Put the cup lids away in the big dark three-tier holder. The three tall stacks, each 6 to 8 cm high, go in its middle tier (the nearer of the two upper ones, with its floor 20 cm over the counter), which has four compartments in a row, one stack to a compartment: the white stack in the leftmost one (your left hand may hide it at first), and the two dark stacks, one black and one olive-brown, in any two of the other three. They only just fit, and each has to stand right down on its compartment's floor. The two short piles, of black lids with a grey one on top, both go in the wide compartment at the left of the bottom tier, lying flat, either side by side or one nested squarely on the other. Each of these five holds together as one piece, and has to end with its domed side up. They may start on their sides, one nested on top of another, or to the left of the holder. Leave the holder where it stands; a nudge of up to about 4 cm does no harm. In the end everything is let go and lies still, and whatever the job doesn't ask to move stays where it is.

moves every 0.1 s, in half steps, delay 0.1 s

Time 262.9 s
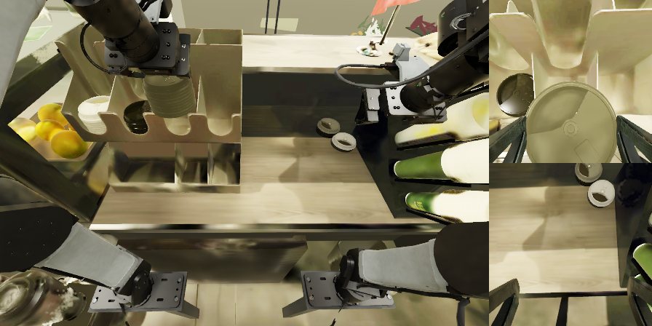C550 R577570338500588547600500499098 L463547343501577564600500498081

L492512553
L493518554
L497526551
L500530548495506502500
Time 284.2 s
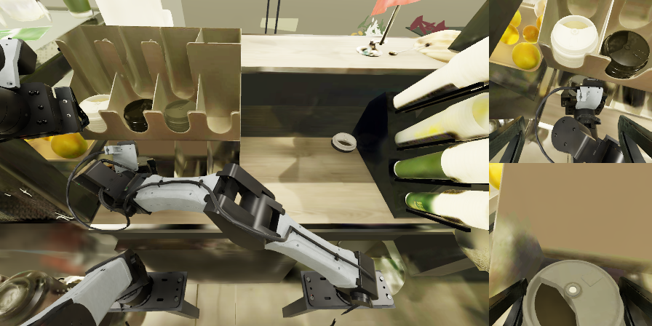C550 R419621349473533590596507526082 L419558318481572566596500528085

R527492499530506481500
R528494501527506479500
R528506510522506479505
R528520517519506478500
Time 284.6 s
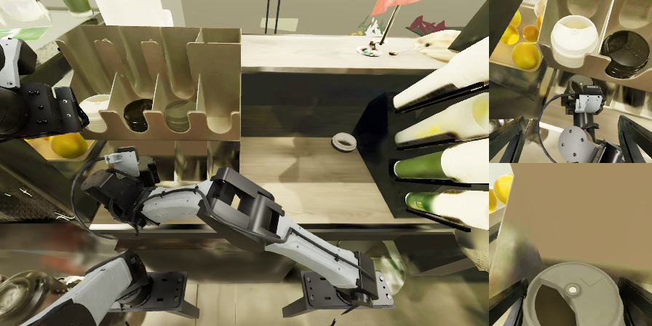C550 R420618350474518595597505526081 L419558318481572566596500528085

R527532523512506477500
R529548528506506476500
R527556527502504477500
R525550528500504480500
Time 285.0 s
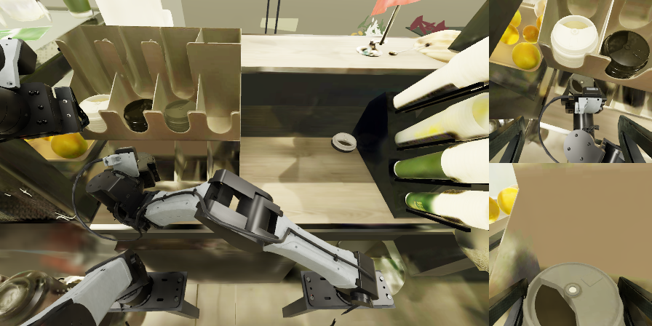C550 R420619350474513596597501526081 L419558318481572566596500528085

R520528524499504487500
R514512517500502489500
R512508512500502491500
R510508511500502491500
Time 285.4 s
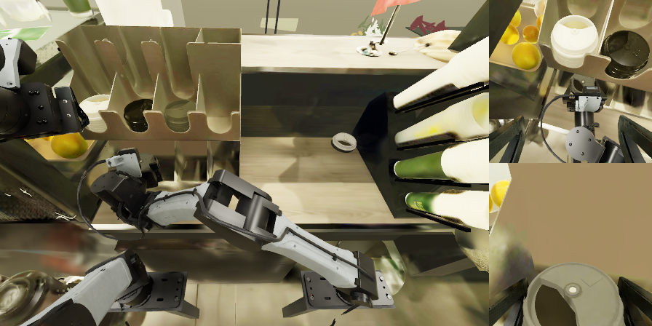C550 R421620352475513596597499525081 L419558318481572566596500528085

R510508511501502494500
R512508512501502494500
R510508511501502494500
R512510512500502491500
R512510512500502491500
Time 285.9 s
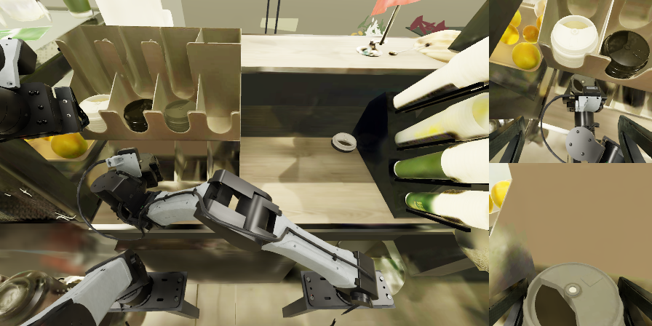C550 R421620352475513596597499525081 L419558318481572566596500528085

R512510512500502491500
R512510512500502491500
R512510512499502493500
R512510512499502493500
R510510511499502493500
R512510512500502491500
R512508512501502494500
R512508512501502494500
R511518520499500493500
R509528528496500489500
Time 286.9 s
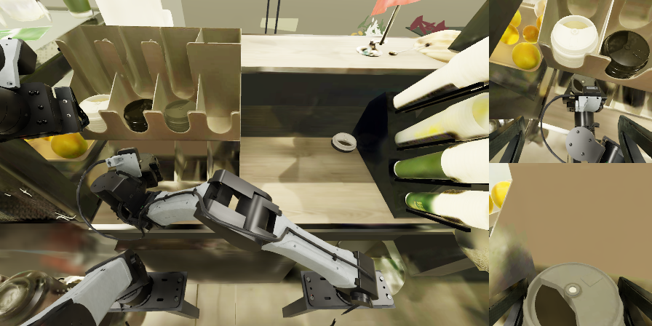C550 R421620352475513596597499525081 L419558318481572566596500528085

R510530533491496490500
R510526537486494492500
R505512533482494496500
R501498527481494503500
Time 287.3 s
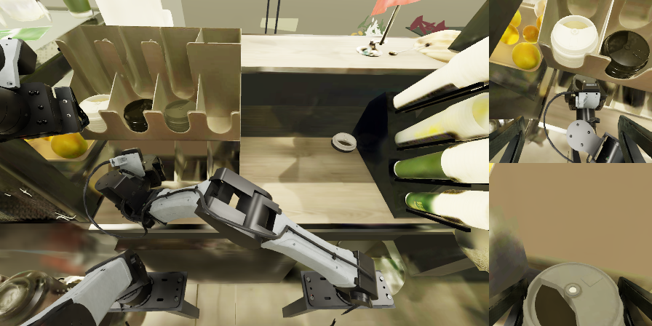C550 R422624354475519595596494526081 L419558318481572566596500528085

R503494523485494504500
R506492520489496504500
R507490518490496502500
R510488517492498499500
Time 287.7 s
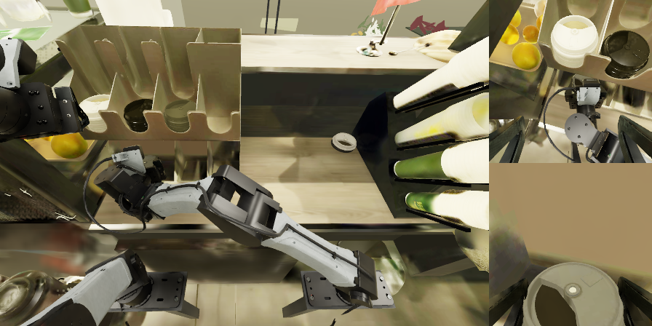C550 R421626355473525593596497528081 L419558318481572566596500528085

R512500516493498497500
R516512514494500495500
R516510514496500494500
R516510514496500494500
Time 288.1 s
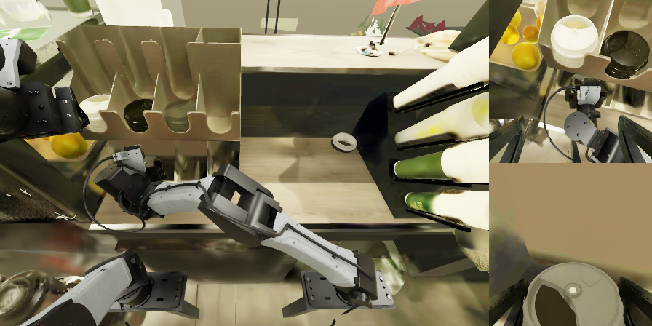C550 R421626355473527592596498528081 L419558318481572566596500528085

R516508514496500494500
R516510514496500494500
R516510514496498494500
R516510514497498492500
R516510514497498492500
R516510514497500492500
R516510514497500492500
R516510514496500494500
R516510514497500492500
R516508514497500492500
R516508514497498492500
R516508514497500492518
R516510514497500492518
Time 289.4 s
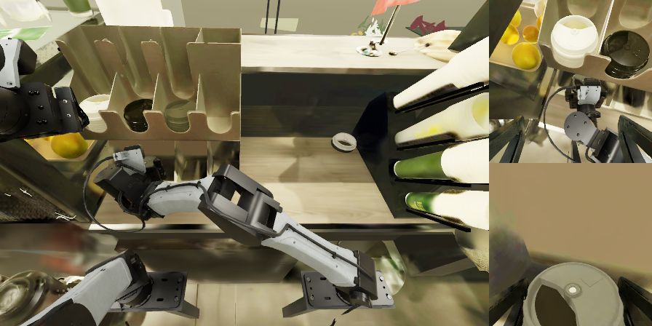C550 R421626355473527592596499528087 L419558318481572566596500528085

R516508514496500494511
R514508513496498494500
R514508513497498492500
R514508513497498492500
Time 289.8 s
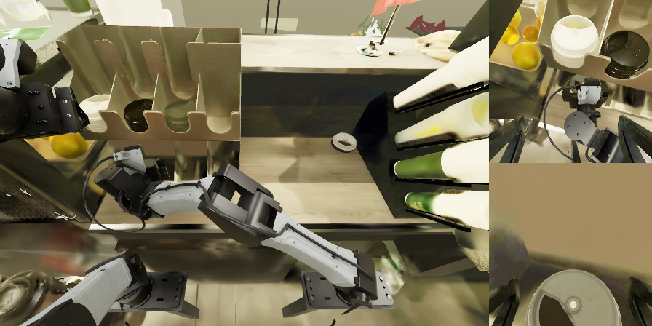C550 R421626355473527592596499528097 L419558318481572566596500528085

R514508513497498492500
R516508514497498492500
R516508514497498492500
R515508511497500492500
R517508512497500492500
R517508512497500492500
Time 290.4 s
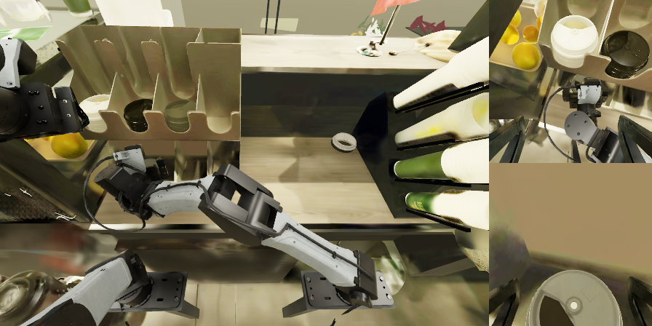C550 R421626355473527592596499529097 L419558318481572566596500528085

R517508512497500492500
R515508511497500492500
R517508512497500492500
R517508512497500492500
R517508512497500492500
R520502496499498493500
R524496480499496493500
R525490463501494494500
R522484451500490496500
R522474440500484496500
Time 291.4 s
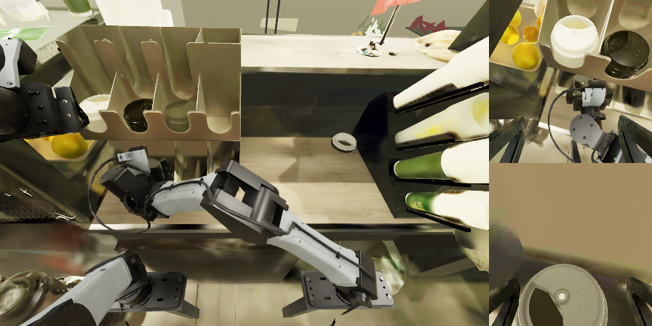C550 R425626353472529591595498530098 L419558318481572566596500528085

R523464425500478496500
R533454427500478496500
R534444430500474500500
R539440432500472504500
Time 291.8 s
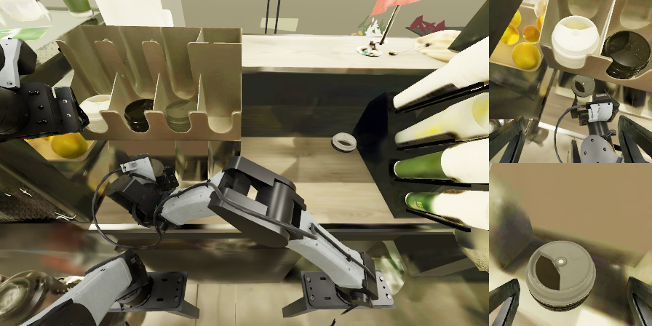C550 R431625343463532587591495540097 L419558318481572566596500528085

R544440432500474504500
R583448456498496510500
R616454480498516514500
R645460508499538522500
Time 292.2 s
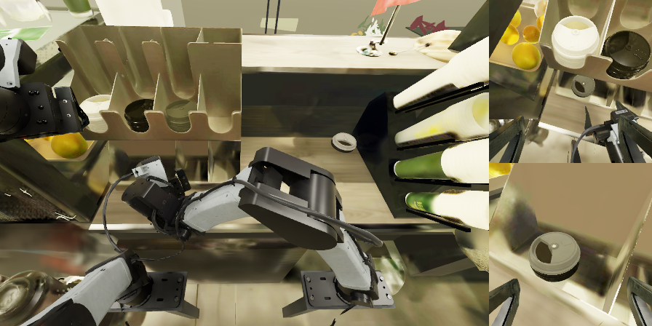C550 R441620336457533584588496546097 L419558318481572566596500528085

R662464530502556529500
R672466542507568534500
R684468549511574535500
R688466545517576536500
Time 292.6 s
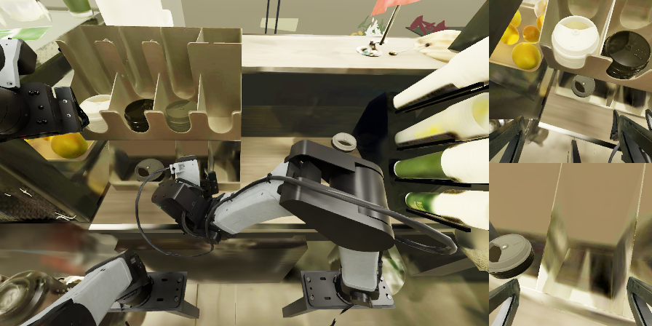C550 R468618339479530593598505521097 L419558318481572566596500528085

R689464538519576535500
R689468532524576530500
R691472528525574527500
R688486525523570517500
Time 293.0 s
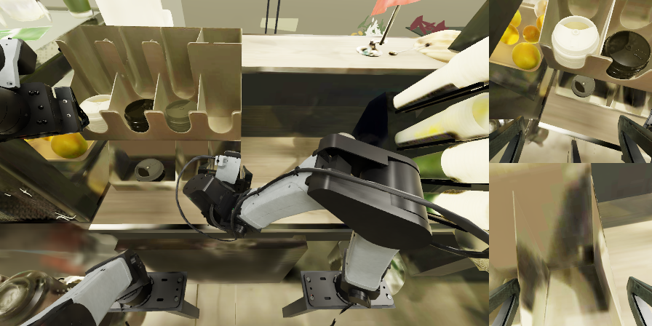C550 R497616346510521597598516486097 L419558318481572566596500528085

R681494522520566509500
R677504526513562499500
R675514530506560492500
R684530540494562480500
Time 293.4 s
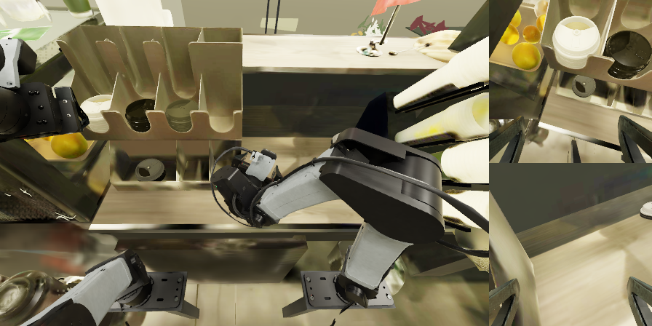C550 R525618352541517589588517456098 L419558318481572566596500528085

R664534545488558477500
R650530561483554479500
R638516579484552486500
R629498595487546494500
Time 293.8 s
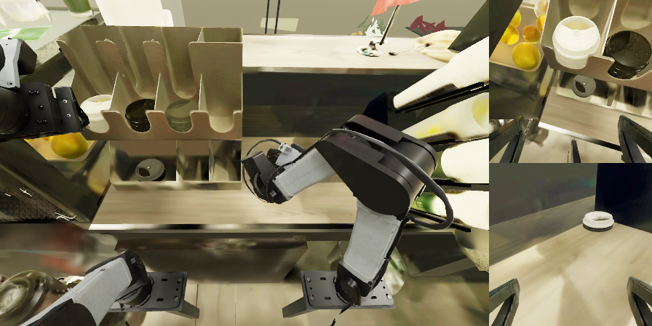C550 R550624360567519572573502432098 L419558318481572566596500528085

R623496598487540501500
R623498597485532504500
R623500598488528508500
R615504591489520510500
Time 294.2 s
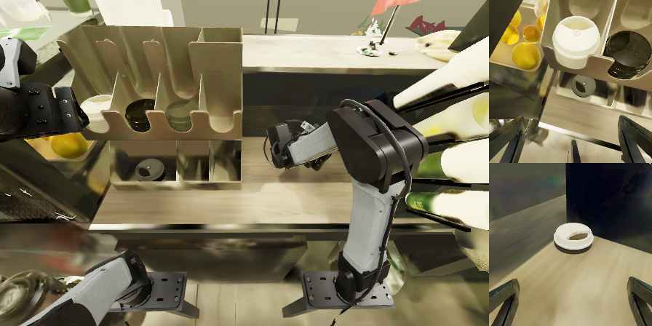C550 R576624377584524549551497414098 L419558318481572566596500528085

R607508585491514511500
R589514570491508509500
R575516562492504508500
R554520546493500506500
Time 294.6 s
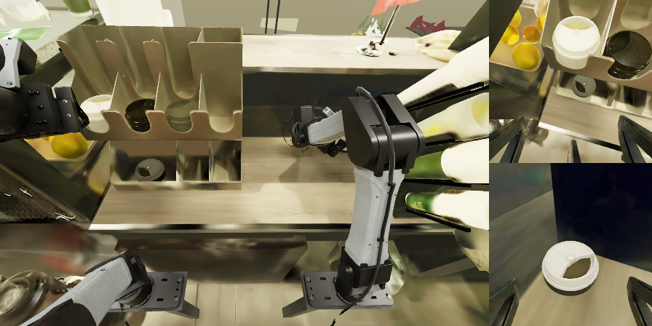C550 R593625389586531540543497410098 L419558318481572566596500528085

R539520535494500504500
R524514526
R514508522
R509502515
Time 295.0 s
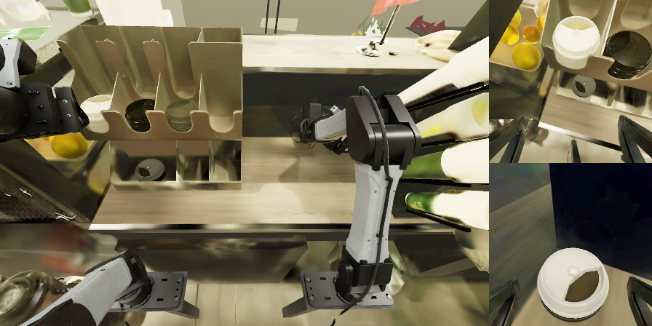C550 R598628392586534538542495410098 L419558318481572566596500528085

R506500511
R504498511
R504498511
R504498511
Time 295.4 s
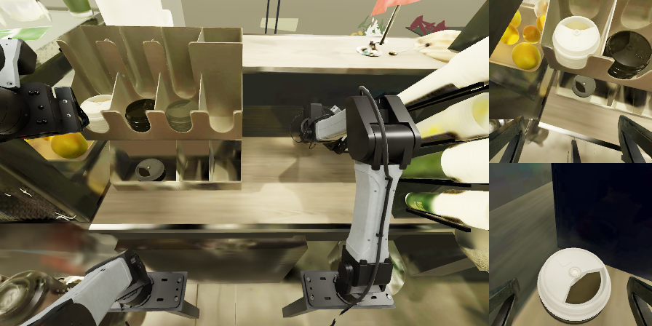C550 R598629392585535539543495410098 L419558318481572566596500528085

R505498509
R505498509
R505498509
R505498509
R505498509
R505498509
R504498506
R503498503
hold
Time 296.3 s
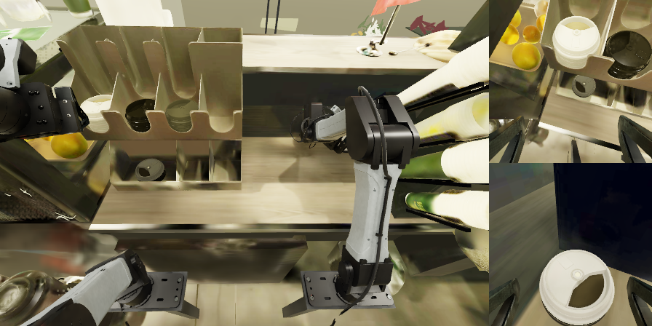C550 R599629393586534539543495410098 L419558318481572566596500528085

hold
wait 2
R517512501
R533526504
R543536506498502499500
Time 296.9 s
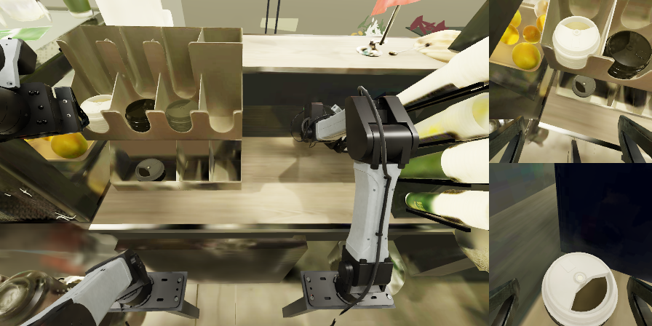C550 R601629395586532539542499409098 L419558318481572566596500528085

R543542506496500498500
R526534510
R516524509495494502500
R504516511495494502500
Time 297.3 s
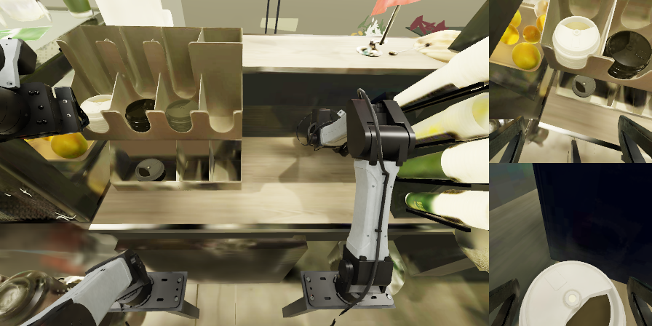C550 R608635395587532537540497408098 L419558318481572566596500528085

R496512514494494504500
R495508511497494503500
R493508506497496503500
R495508502
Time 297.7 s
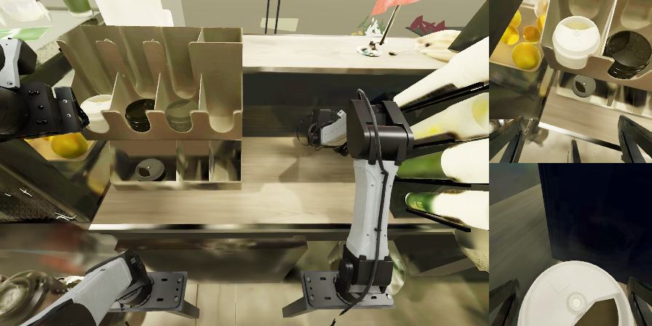C550 R608635396587532538541496409098 L419558318481572566596500528085

R495506502
R495506502
R495506502
R495506502
R496508500
R496508500
R496508500
R496508500
R496508500
R496508500
R496506500
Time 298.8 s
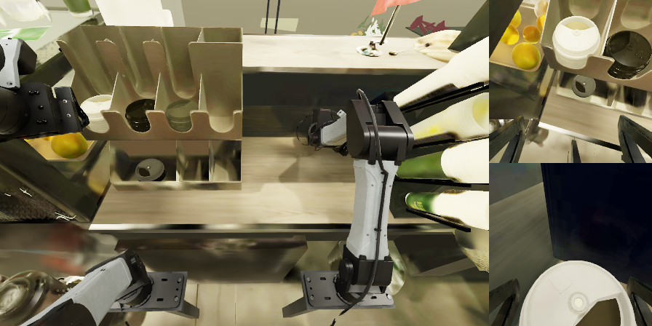C550 R608636397586533538542496409098 L419558318481572566596500528085

R496504500
hold
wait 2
R498500499500498500495
R498500499500498500495
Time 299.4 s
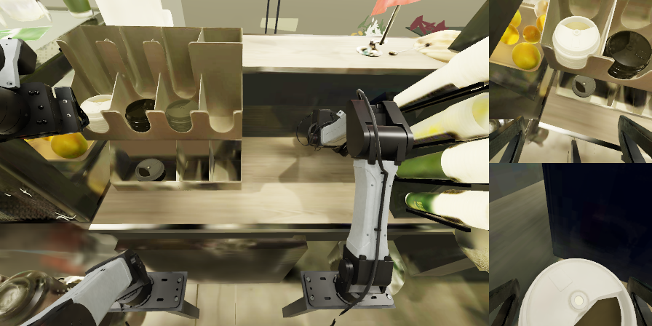C550 R608636397586534538542495409096 L419558318481572566596500528085

R498500499500500500490
R498500499500500500490
R501500498500500500490
R501500498500500500490
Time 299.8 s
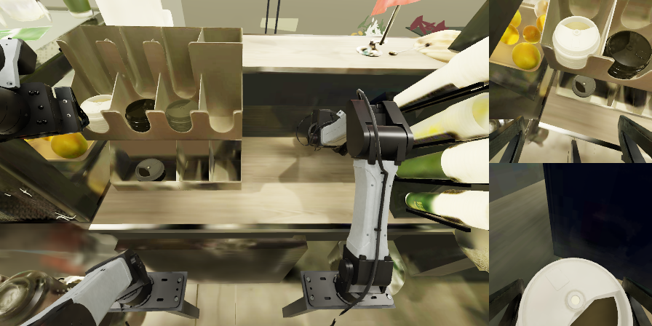C550 R608636397586534539542496410088 L419558318481572566596500528085

R499500497500500500495
R498500499500500500495
R498472499500500500495
R501444498500500500505
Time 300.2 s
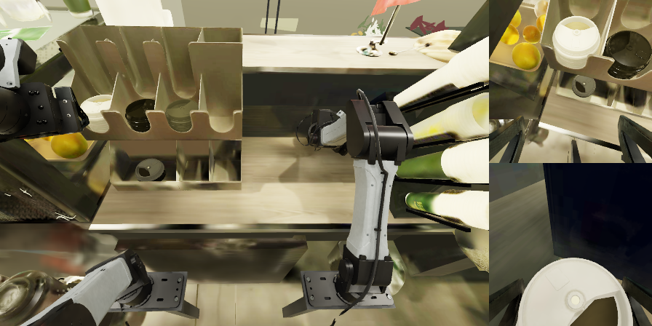C550 R608636397586534539542495410088 L419558318481572566596500528086

R474416490501494498500
R445390486503490497500
R404386466503482493500
R366402447499474488500
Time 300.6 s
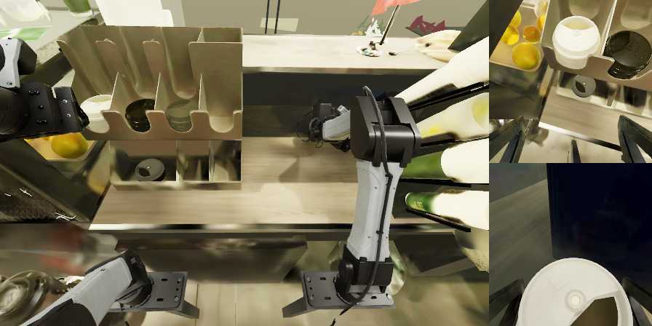C550 R602626395584535541546492412088 L419558318481572566596500528086

R352432423492470483500
R358450410491470481500
R368454404494470480500
R372450404498468479500
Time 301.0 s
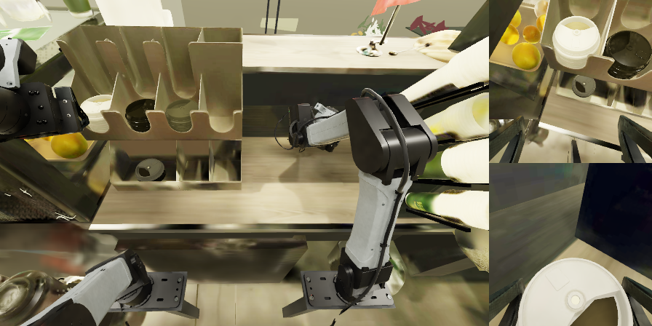C550 R576621384576533556563483425088 L419558318481572566596500528086

R373448402504464482500
R376452401505462485500
R376456399505460485500
R377458402507458485500
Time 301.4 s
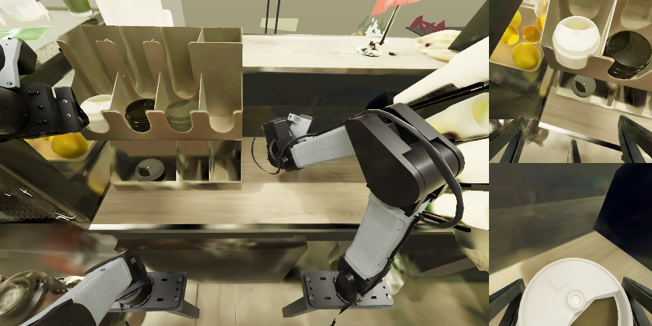C550 R552616370561529574579478443088 L419558318481572566596500528086

R377460403510458487500
R378462404510458487500
R379460409512460492500
R378456415512460497500
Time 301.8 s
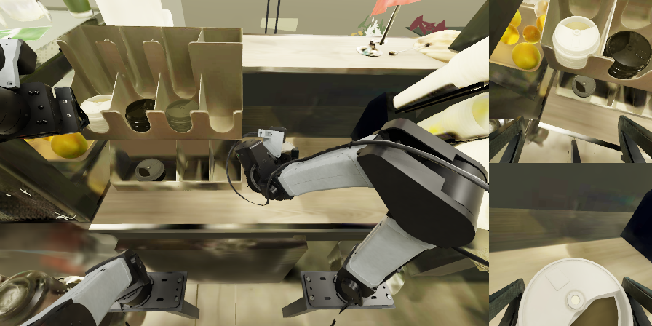C550 R527612356538524589591475468088 L419558318481572566596500528086

R375454427513460506500
R371456436510460511500
R363466450505458513500
R347476460500454515500
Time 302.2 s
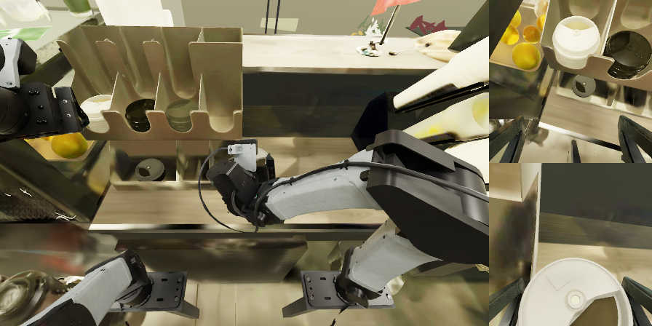C550 R504607346514520597598480490088 L419558318481572566596500528086

R336498464493450510500
R333512463490448507500
R330514459490446509500
R328512458491446511500
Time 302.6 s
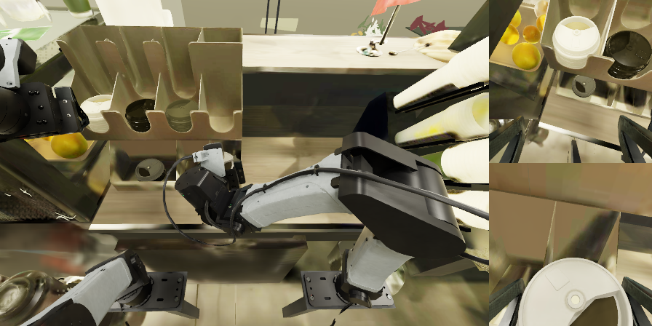C550 R478609341489525596598485515088 L419558318481572566596500528086

R329514457491446511500
R330514455491448509500
R342516460493454510500
R355512466495458511500
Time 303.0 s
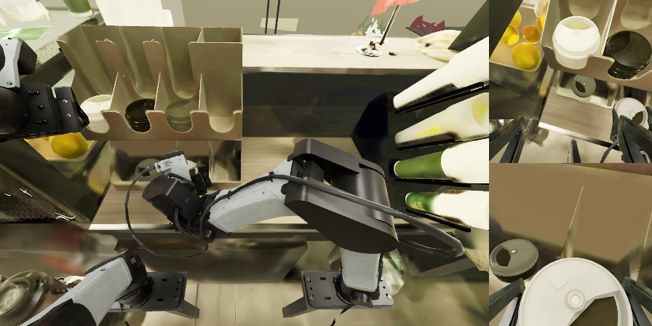C550 R451614336464528589592491539088 L419558318481572566596500528086

R384512481498470510500
R404512494500478509500
R432506500502488505500
R453502501503492503500
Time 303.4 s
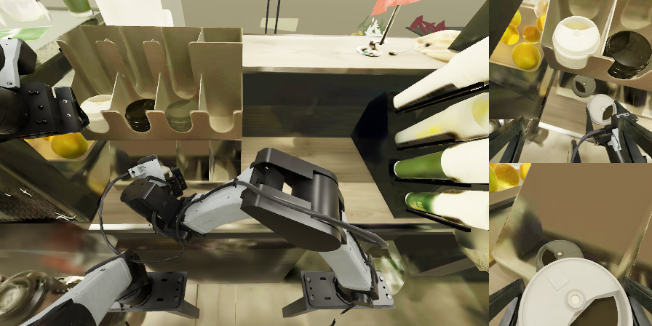C550 R435618336454528584587495550088 L419558318481572566596500528086

R471494502503496503500
R479492504
R486490502
R491490500
